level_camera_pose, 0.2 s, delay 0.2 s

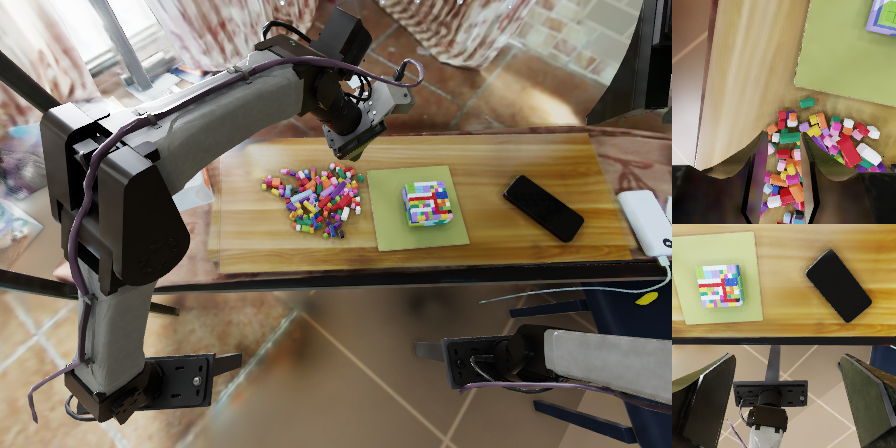R 348 240 238, -2 87 49, 100 0 4, 87. L 49 471 351, 55 81 19, 28 3 -96, 27. Camera 557, 2 93 37, 100 -3 0
R587560310498587549600500504087 L512618338555581519528503404027

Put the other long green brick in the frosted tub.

R587560309 L517624336555582514523502403027
